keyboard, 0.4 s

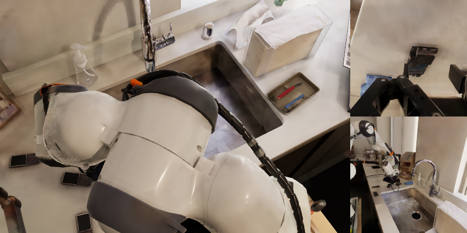R -326 924 414, -52 80 30, -55 -4 -84, 59. Camera 961, 0 87 49, 100 0 0

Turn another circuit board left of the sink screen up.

> w1
